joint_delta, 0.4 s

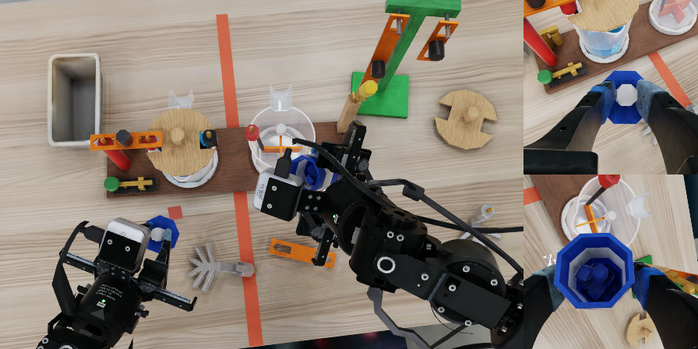R joints 20 47 -51 118 10 9 -59, 287 -102 171, 61 19 -77, 77 -36 52, 44. L joints 15 -48 33 113 -32 13 16, 246 101 135, 71 -40 -58, -49 -87 0, 16. Camera 132 -15 817, 24 -4 -97, -15 -99 0

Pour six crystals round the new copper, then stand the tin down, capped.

R725424444252475786574456 L500500500500500500500484
